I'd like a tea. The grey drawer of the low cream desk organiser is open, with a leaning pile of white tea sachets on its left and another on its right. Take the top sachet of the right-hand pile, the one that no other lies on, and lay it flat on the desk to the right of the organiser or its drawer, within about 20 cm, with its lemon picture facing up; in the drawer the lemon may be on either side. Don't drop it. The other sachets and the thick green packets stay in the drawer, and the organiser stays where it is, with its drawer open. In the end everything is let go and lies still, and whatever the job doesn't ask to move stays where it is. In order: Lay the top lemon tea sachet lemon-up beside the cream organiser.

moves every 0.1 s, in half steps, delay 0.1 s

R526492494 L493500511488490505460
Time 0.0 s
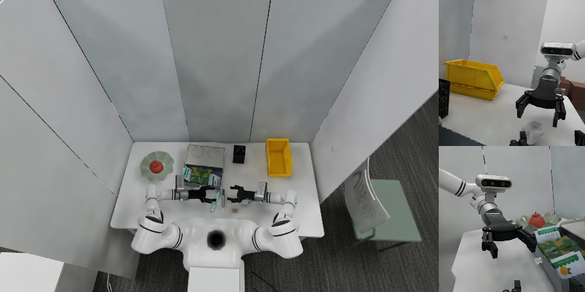C558 R511830378406527522526510596062e568776322 L492825374597522509513482402062e425776327

R551484488 L486502523477482510460
R569482487 L484506523475478510462
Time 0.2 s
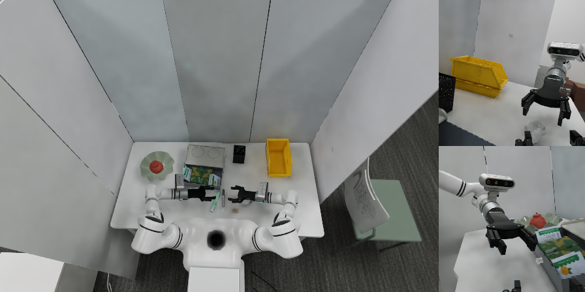C558 R514829376406527522525510596062e570775322 L491824376596525512518476405039e425777324

R569482487 L484506523475478510481
R567482487 L484506523475478512492
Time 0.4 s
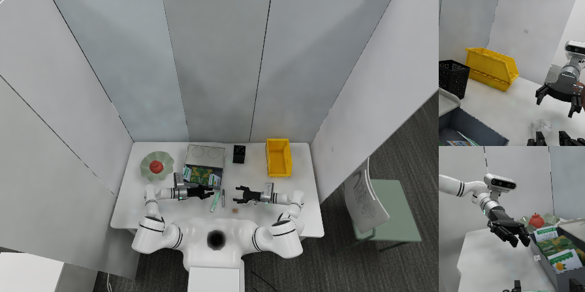C558 R520827375406527522525510596062e574774321 L489825379594530517527468409015e426779320

R567482487 L486506525475480512500
R567482487 L486506525475480512500e488504477
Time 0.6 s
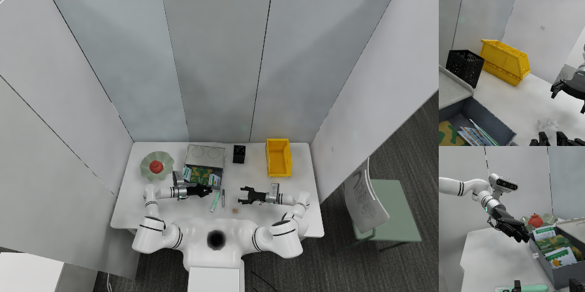C558 R527825373406527522525510596062e578773322 L487825382591536521535460415011e427780317

R567482487 L486506525475478512500e480502479
R542488495 L478504530477476512500
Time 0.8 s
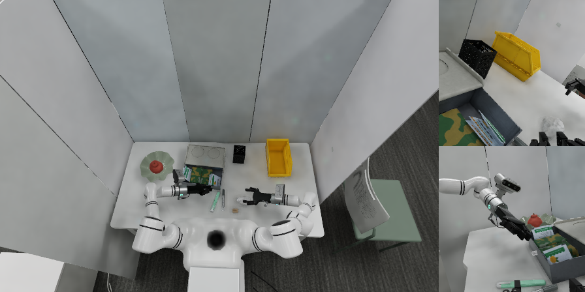C558 R533824371406527522526511596062e582770322 L486826384588542524543453423011e427780315

R516492503 L478508530475478512500
R502496504 L484508529475480512500
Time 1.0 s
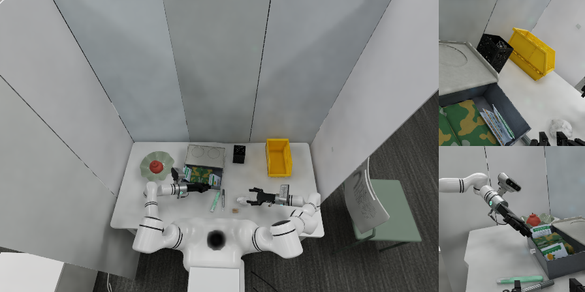C558 R537823371407528522526510596062e585768323 L484827387584548527552448432011e426780314

L488508529477480512500e479494510
L488508531477480512500e473490512
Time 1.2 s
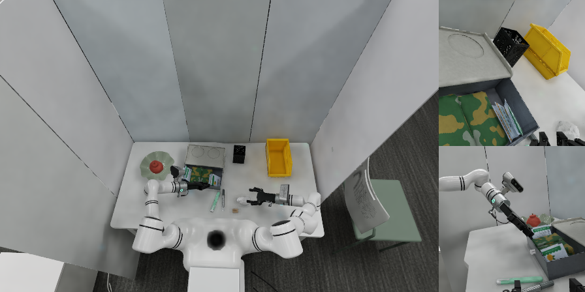C558 R537822371406527522526510596062e585768323 L483828390580554528559443442011e425780315

L482510531475478514500
L490504521489488509500
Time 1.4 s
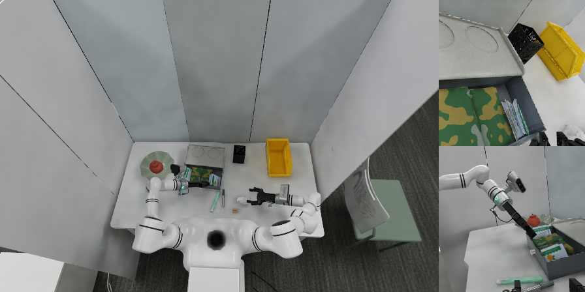C558 R537822371406527522526510596062e585768323 L481829393575560529565440453011e423779316

L499504516490492507500
L497510516484488507500e482488521
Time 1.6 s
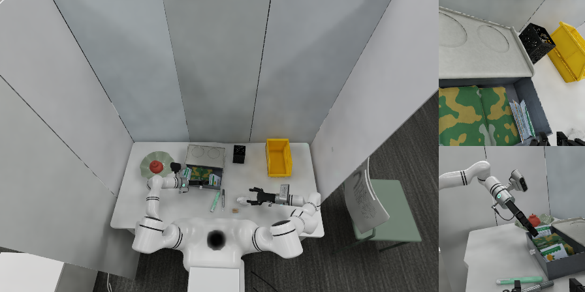C558 R537822371406527522526510596062e585768323 L481829395572563529569440459011e423779318

L499508518486490507500e478486524
L493504515492492505500
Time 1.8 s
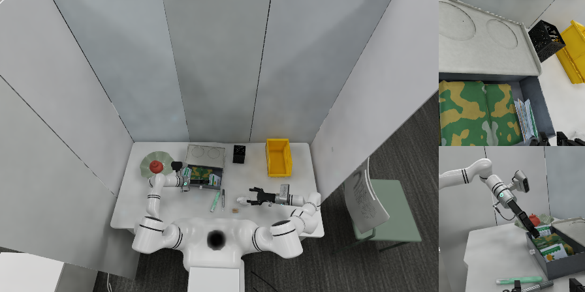C558 R537822371406527522526510596062e585768323 L481830396569566528572440466011e421778319

L499506510494494504500
L504510506490492505500
